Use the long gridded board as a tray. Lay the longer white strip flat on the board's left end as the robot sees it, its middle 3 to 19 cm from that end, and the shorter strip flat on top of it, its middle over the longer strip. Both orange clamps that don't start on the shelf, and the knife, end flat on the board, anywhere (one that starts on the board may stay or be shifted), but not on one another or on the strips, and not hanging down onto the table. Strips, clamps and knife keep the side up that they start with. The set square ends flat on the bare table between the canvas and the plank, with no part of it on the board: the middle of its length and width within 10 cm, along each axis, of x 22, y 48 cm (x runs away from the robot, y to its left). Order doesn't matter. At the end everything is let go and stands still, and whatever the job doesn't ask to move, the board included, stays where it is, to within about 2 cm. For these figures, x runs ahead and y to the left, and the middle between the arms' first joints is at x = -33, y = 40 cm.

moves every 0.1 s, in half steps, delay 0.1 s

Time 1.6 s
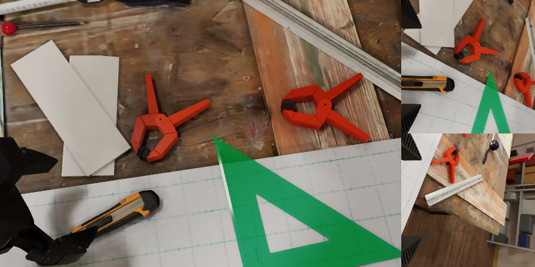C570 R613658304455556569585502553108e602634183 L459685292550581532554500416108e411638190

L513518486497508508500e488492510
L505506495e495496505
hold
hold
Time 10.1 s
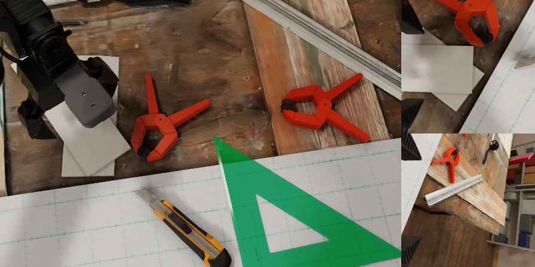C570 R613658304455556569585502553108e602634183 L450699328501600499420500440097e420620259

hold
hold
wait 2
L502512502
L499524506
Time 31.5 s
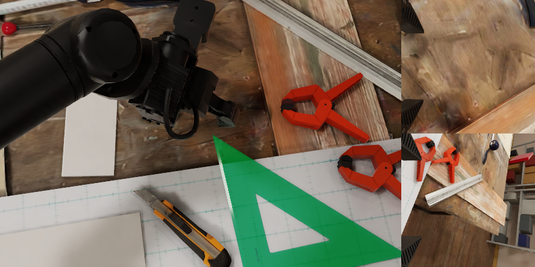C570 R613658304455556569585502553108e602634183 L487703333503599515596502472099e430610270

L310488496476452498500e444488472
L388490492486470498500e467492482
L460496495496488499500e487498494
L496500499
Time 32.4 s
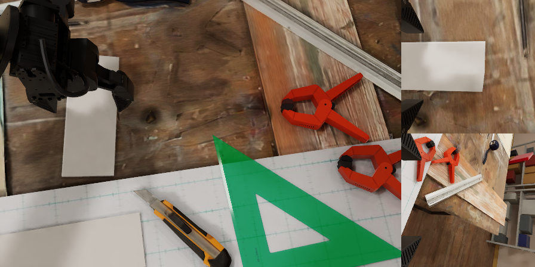C570 R613658304455556569585502553108e602634183 L453701333500600501600500501099e419608265

L501528496
L501528496
L501518496
L503512496
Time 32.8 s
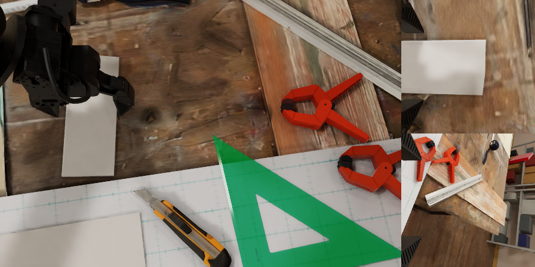C570 R613658304455556569585502553108e602634183 L453706333500600501600500502099e421610265

L502512498
L502510498498500500469
L500506498498500500469
L500502500500500500475
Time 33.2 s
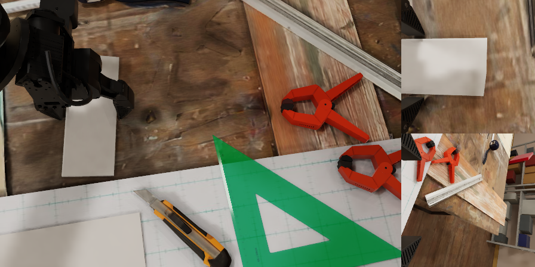C570 R613658304455556569585502553108e602634183 L453707332501600500600499502089e421610266

L502502498500500500485
L502492498500500500485
L500482498500500500485
L500454500
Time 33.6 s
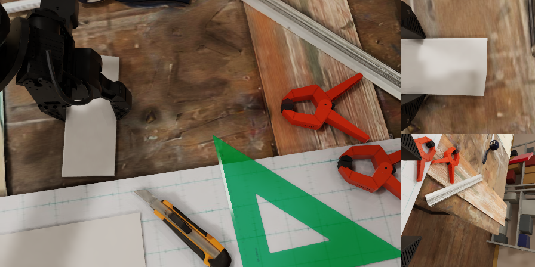C570 R613658304455556569585502553108e602634183 L453707332500600500600500502084e421610266

L499428504
L501450508
L501482506
hold
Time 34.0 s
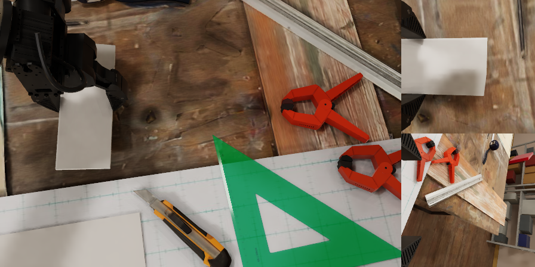C570 R613658304455556569585502553108e602634183 L453697332501600500600499502084e418607265

hold
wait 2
L498498502502502502490e500496502
L499494508505510505490e495488503
L497486516513520508490e491474504
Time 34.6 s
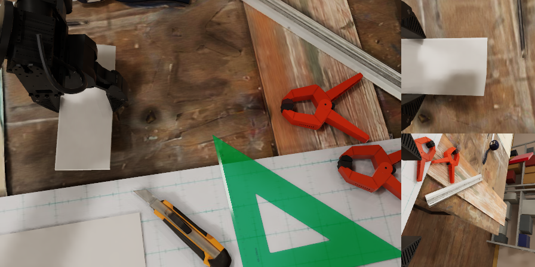C570 R613658304455556569585502553108e602634183 L453697332499600501600501500084e417606265

L497480518518530513490e485462503
L495478515520540516490e482452501
L497478508520548516490e480444498
L493480493517554517490e475438493
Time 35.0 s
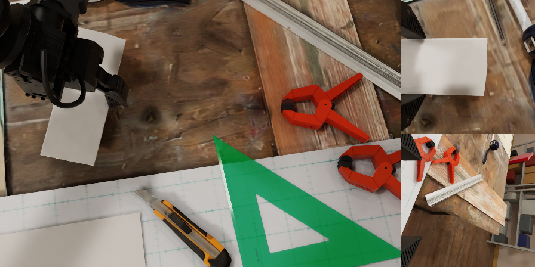C570 R613658304455556569585502553108e602634183 L453694336493599515597511477084e415598265

L493486472513558517490e472434489
L493492450507562516490e471430482
L489498425499564514490e471430479
L488504400490562510490e470434472
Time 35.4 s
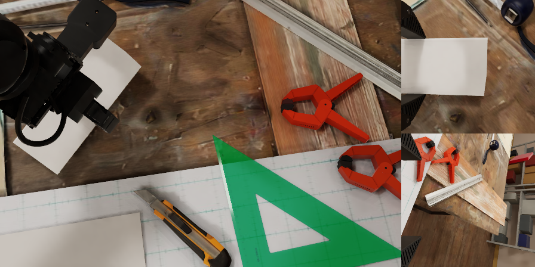C570 R613658304455556569585502553108e602634183 L451692329492596527577524440084e409585262

L485506379484560507490e472438466
L486506365481556507490e472442464
L486506355477550504490e476448463
L490502354475544502490e478454464
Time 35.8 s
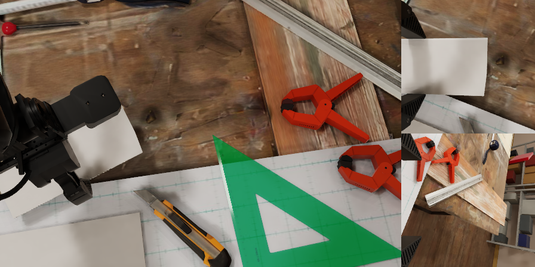C570 R613658304455556569585502553108e602634183 L449693305497598518543518411084e403573256

L490498364476536500490e482464466
L494494385478530498490e485472471
L495494414484522499490e490480478
L499496449492512501490e494488487
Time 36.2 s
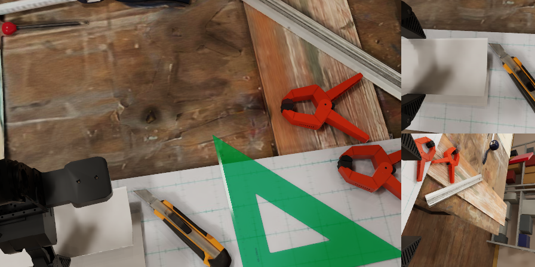C570 R613658304455556569585502553108e602634183 L448693279500600502519502402084e400566249

L500498478e497496493
L499498494
hold
hold
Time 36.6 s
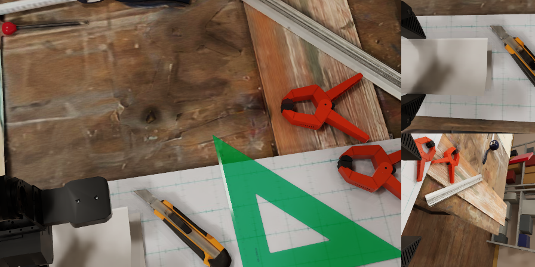C570 R613658304455556569585502553108e602634183 L448692275500600500516500401084e399565248

hold
L498512500
L500524500
L500522498
L500522498
L500526502
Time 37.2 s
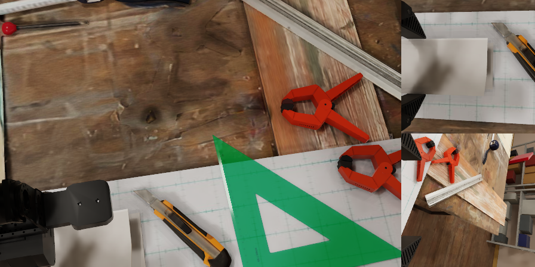C570 R613658304455556569585502553108e602634183 L448696275500600500516500401084e399567250

L500520498
L500520498
L502526500
L500520500
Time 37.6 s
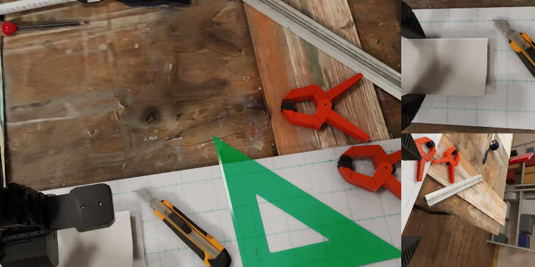C570 R613658304455556569585502553108e602634183 L448700275500600500516500401084e400570251

L500514500
L502512502
L502508500500500500516
L502504500500500500516
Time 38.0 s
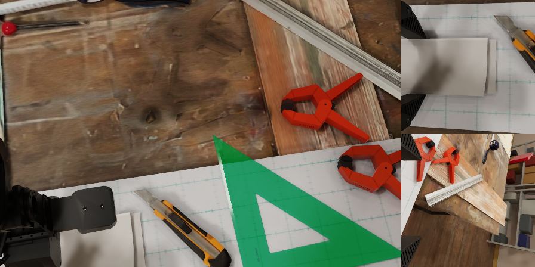C570 R613658304455556569585502553108e602634183 L448703275500600500516500401085e401572252

L500482500500500500513
L500462500500500500506
L502422502500500498479
L502392502500500500478
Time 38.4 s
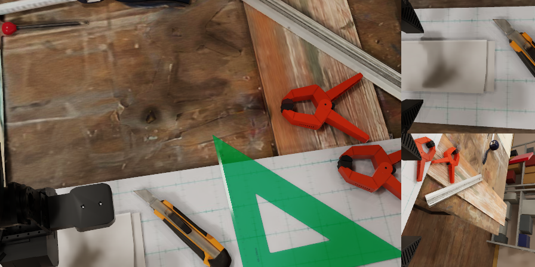C570 R613658304455556569585502553108e602634183 L448697274500600499516499401097e400569250

L501428508504502501482
L503478509504502499492
hold
hold
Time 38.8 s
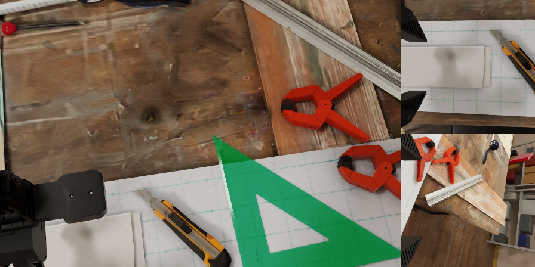C570 R613658304455556569585502553108e602634183 L448686275500600500516500401077e398562245

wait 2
L504502511500502500500e506500509
L520506538500510500500e522504535
L550512572500522498500e543512565
L593520594501534492500e563526589
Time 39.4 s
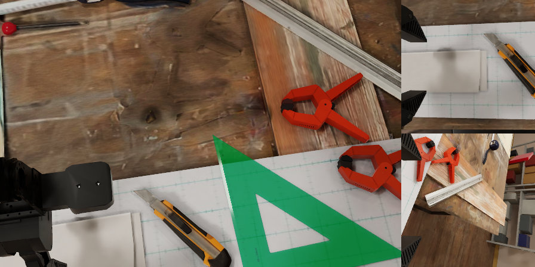C570 R613658304455556569585502553108e602634183 L451687280501600500510500400076e402563250

L643526597501542486500e583544600
L691528581495548481500e601566604
L730526554492552474500e615584594
L750518521491548470500e618596576
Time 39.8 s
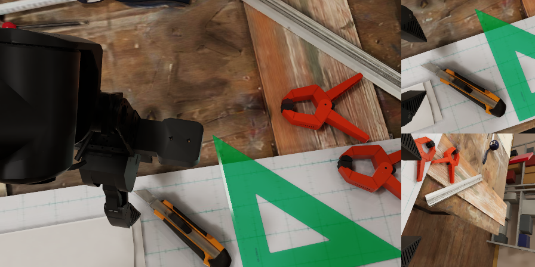C570 R613658304455556569585502553108e602634183 L483691298511599496477499403076e419572269

L744508489489542470500e616598554
L719496471489536472500e603588535
L669490466490526476500e582570517
L602490476493514484500e548542507
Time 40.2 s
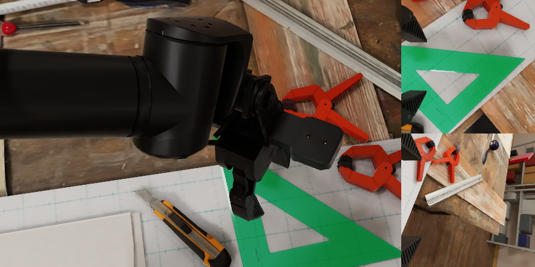C570 R613658304455556569585502553108e602634183 L529692295527595484448500414076e441589280

L538496491497504493500e518518501
L511500498
hold
hold
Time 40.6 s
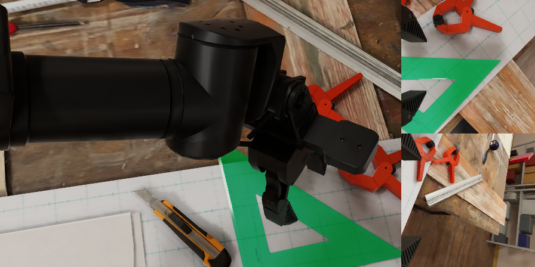C570 R613658304455556569585502553108e602634183 L537691293531593481445501416076e446593280

hold
L503512496498500500485
L503524494498500500485
L503526494500502500489
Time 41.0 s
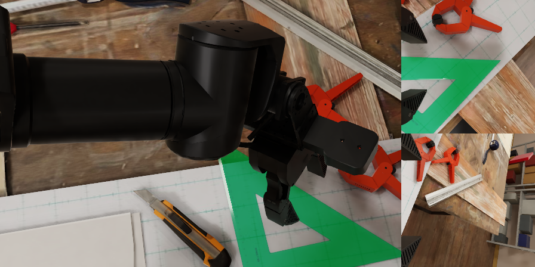C570 R613658304455556569585502553108e602634183 L538692293531593480445501416069e446594280

L503526492
L503528494e501536492
L501526494e499538492
L503514492
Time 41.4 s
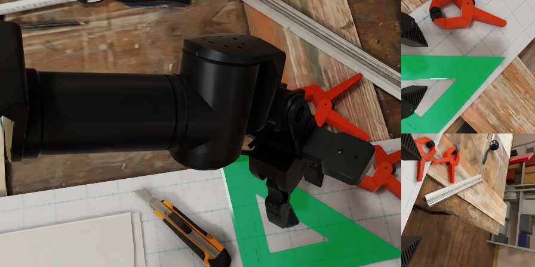C570 R613658304455556569585502553108e602634183 L538697292531593481444501417062e447599280

L502506500
L500508502
L500512500
L500510498500500500465e499524494
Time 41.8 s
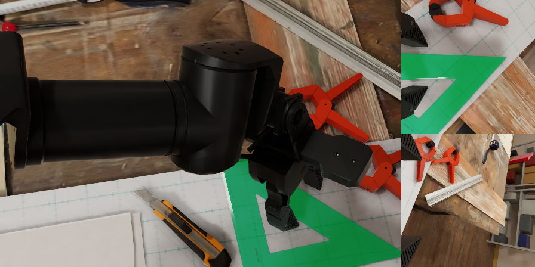C570 R613658304455556569585502553108e602634183 L538699292531593480444501417062e447601279

L500504500500500500465e497524493
L503500496498500500474
L504498499498500500485
L504476499500500500485e492504497
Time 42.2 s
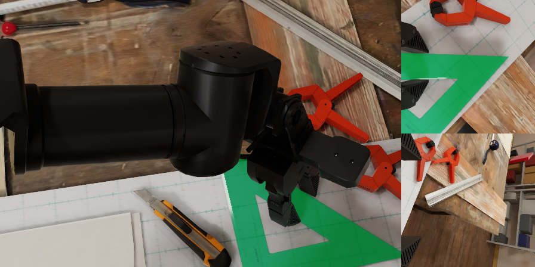C570 R613658304455556569585502553108e602634183 L538700292531593480444501417043e446603278

L502454498500500500485e484494499
L506416499
L502390500
L503424507
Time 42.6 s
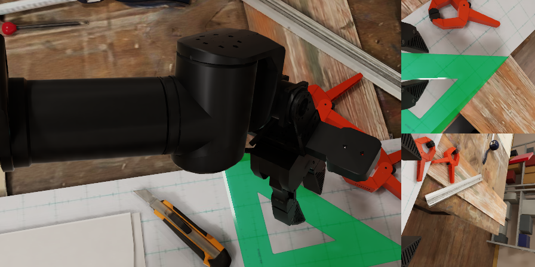C570 R613658304455556569585502553108e602634183 L538688291530593479445499417043e443600278

L503474505
hold
hold
L486504532498484498490e487504496
L441516613497446495490e454512484
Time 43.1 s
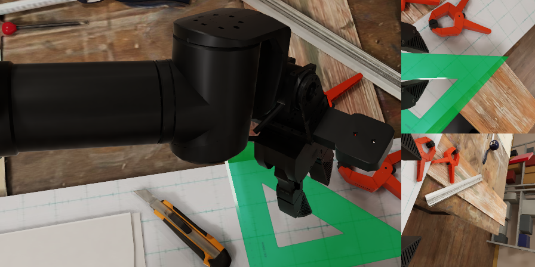C570 R613658304455556569585502553108e602634183 L538682292532593480446501416043e440597278

L359536706497400493490e417520467
L265556744498370498490e395524451
L332538644498420502490e437516466
L308540603497426506490e444514463
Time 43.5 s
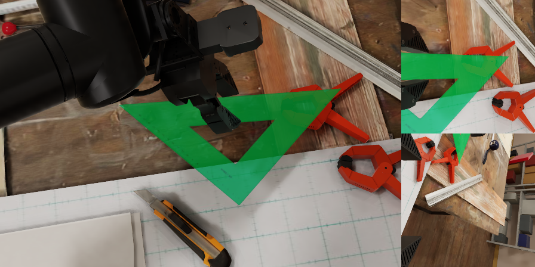C570 R613658304455556569585502553108e602634183 L507689330539592504510500401043e426600272

L269544596497412506490e435514454
L305538566497438508490e450508464
L409516520498472502490e479504482
L474504508500488500490e493502495
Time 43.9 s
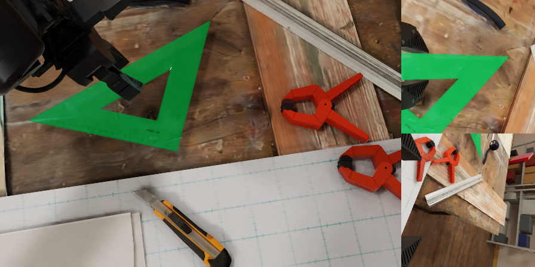C570 R613658304455556569585502553108e602634183 L470696345531593519553500416043e416602265

L475504506500494502490
hold
hold
hold
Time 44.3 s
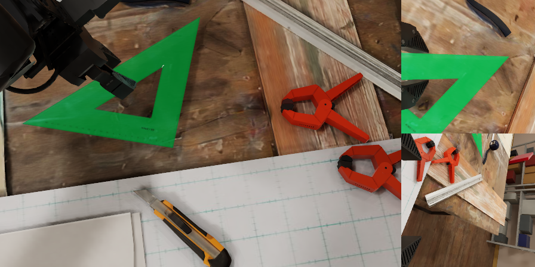C570 R613658304455556569585502553108e602634183 L467697346530593520557499418043e415602264

hold
L502512502
L500524502
L499532496
L499524496
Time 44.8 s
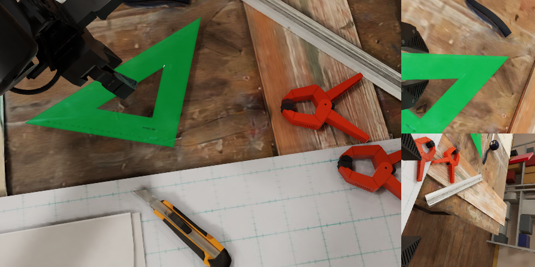C570 R613658304455556569585502553108e602634183 L467699347530593520556500417043e416603265

L500516498
L500514498
L500510498500498500519
L500504498500498500519
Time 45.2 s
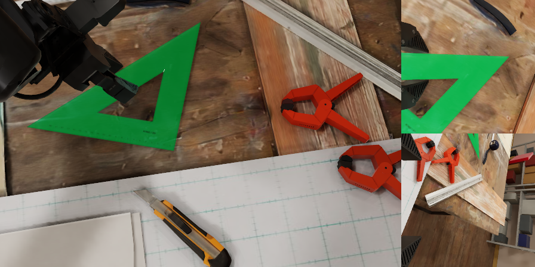C570 R613658304455556569585502553108e602634183 L467702346530593520557500418044e417604265

L502480498500500500515
L500462498500500500506
L499448504500500500529
L500448502500500500528
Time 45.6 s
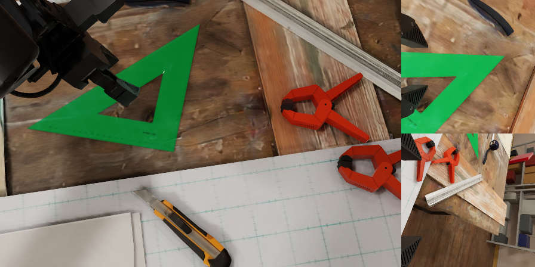C570 R613658304455556569585502553108e602634183 L467698346529593520557500418064e415603264

L502468502502500498520
L500488502502500500508
hold
hold
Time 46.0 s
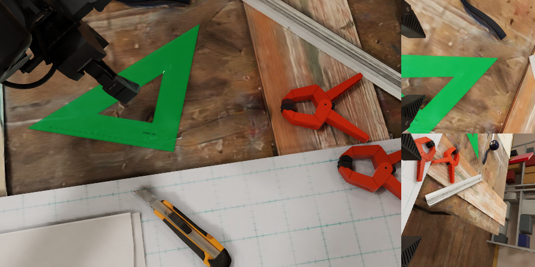C570 R613658304455556569585502553108e602634183 L467693346529593521557500418088e414600264

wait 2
L510500502500500498500e504500503
L534502504503502496500e509502506
L568502508507502493500e518504513
L601502506510502490500e525506517
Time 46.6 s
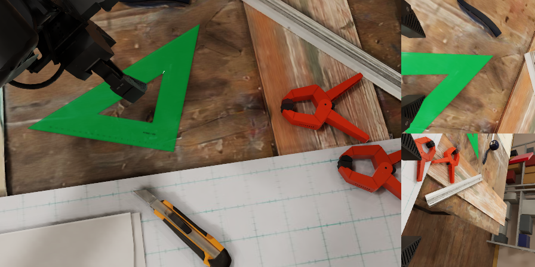C570 R613658304455556569585502553108e602634183 L472693347531592522557501418088e416600265

L624502502510500488500e535508521
L641498497510498488500e540510524
L647498486510496488500e544510524
L646498478508492487500e547510523
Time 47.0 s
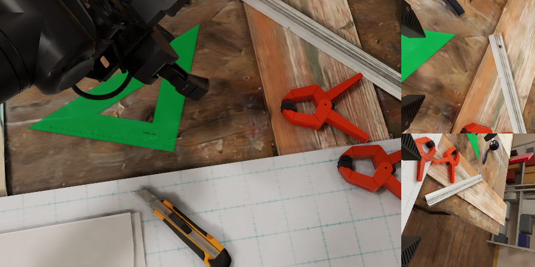C570 R613658304455556569585502553108e602634183 L499692348539587531559503419088e423601270

L636500470506490489500e551510521
L625500462504488491500e551510519
L607502456499486494500e550508517
L589504455496486497500e548508515
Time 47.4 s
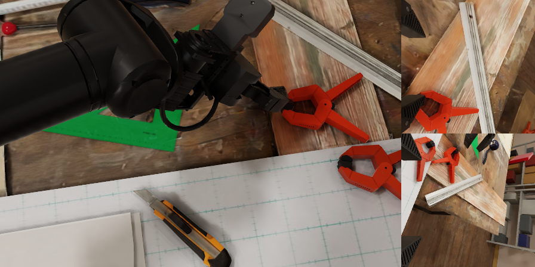C570 R613658304455556569585502553108e602634183 L526690343542582539567501426088e433603274

L571506456496486501500e543508512
L554508459496488501500e535506508
L537508466498492502500e526504505
L518506479e514504502
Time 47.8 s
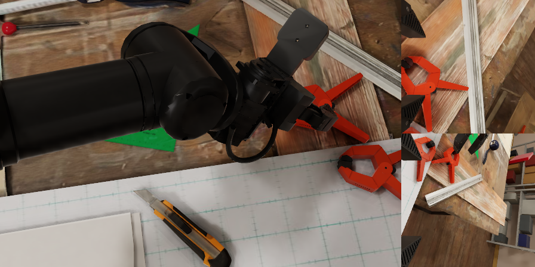C570 R613658304455556569585502553108e602634183 L539691335537583541574500433088e441604277

L508504491e506502501
L502504498
L500502498
hold
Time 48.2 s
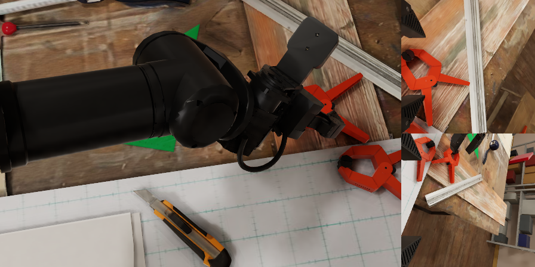C570 R613658304455556569585502553108e602634183 L541691333536583541575500433088e443604277

hold
L501508492
L503516484
L501526486
L497530493
L496530499
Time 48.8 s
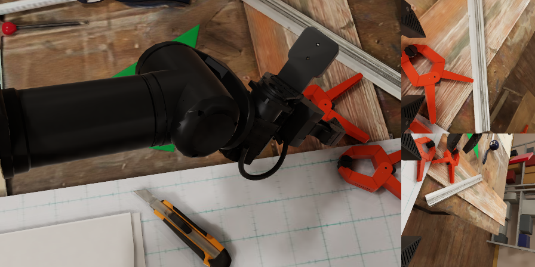C570 R613658304455556569585502553108e602634183 L542694332537583541575500433088e443606277

L500530498
L500524498
L500518498
L500510500498500500469e501518494
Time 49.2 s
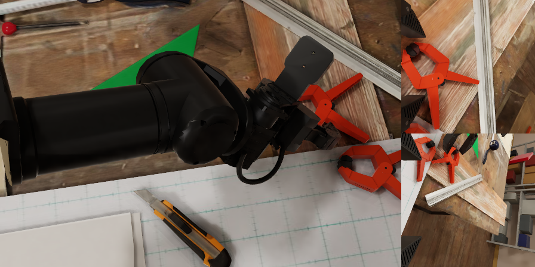C570 R613658304455556569585502553108e602634183 L541699332537583541575500433088e444609276

L500506498498500500469e499518494
L500502500498500500475
L496502501500500502484
L496482501500500500484
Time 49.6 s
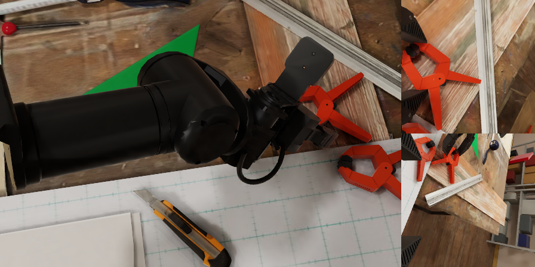C570 R613658304455556569585502553108e602634183 L542700331537584540574500433074e444610275

L498462502500500500484
L501432504
L503414505
L501442506e487484502
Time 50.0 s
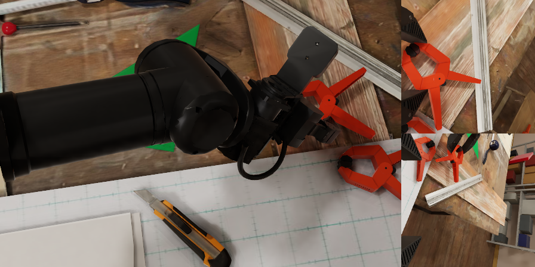C570 R613658304455556569585502553108e602634183 L541692331536584540574499433074e442607276

L501478504e496502499
hold
hold
hold
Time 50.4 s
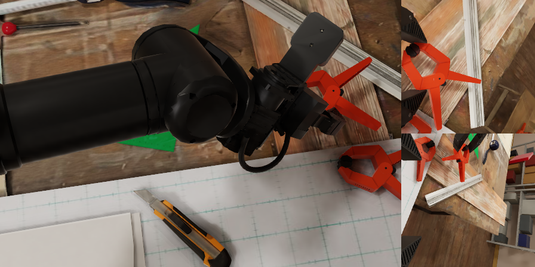C570 R613658304455556569585502553108e602634183 L541687331537584540574500433074e440605276

hold
L495498493504506501490e490492500
L477500469508524501490e464470498
L454504431509546504490e434442492
L428508391505558505490e418422483
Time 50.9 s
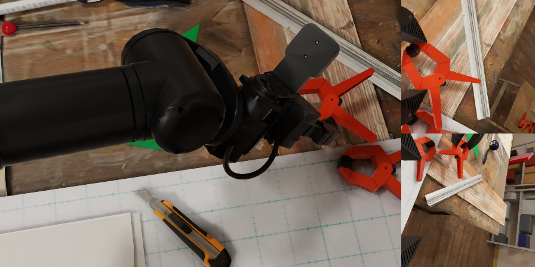C570 R613658304455556569585502553108e602634183 L539687326542582538565502424074e435601276

L417510355497558504490e415420474
L420508356491548503490e428432471
L446504393489532502490e455456478
L477498457496512501490e483480491
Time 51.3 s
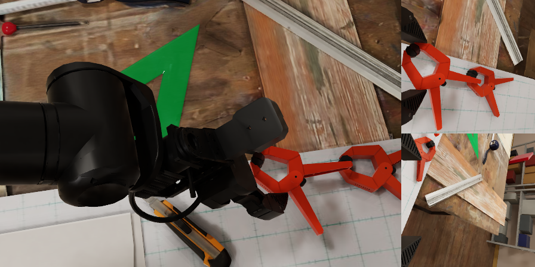C570 R613658304455556569585502553108e602634183 L525688300552583518532500405074e421588271

L495498493
hold
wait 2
L500512502
L500524502
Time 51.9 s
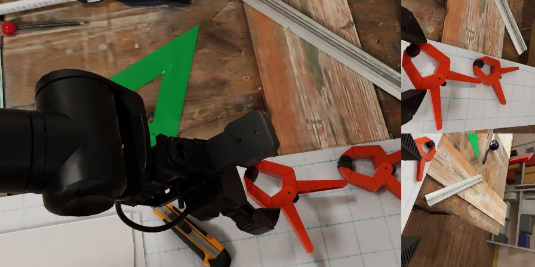C570 R613658304455556569585502553108e602634183 L523688297552584516530500404074e419586270

L498522498
L499522496
L502526498
L501524496
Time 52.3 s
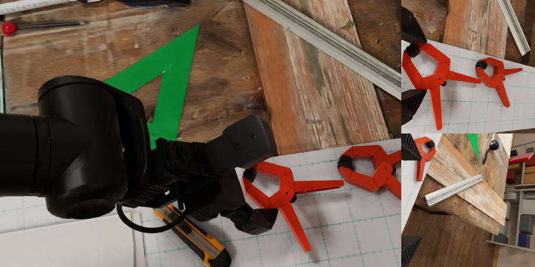C570 R613658304455556569585502553108e602634183 L523692297552584516530500405074e419588270

L500522498
L500526500
L501522496
L501516496
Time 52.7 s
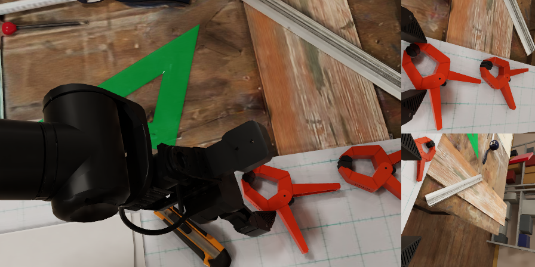C570 R613658304455556569585502553108e602634183 L523697297552584516530500405074e420591271

L502514498
L500510498500502500515
L501504496500502500515
L500502498500500500513
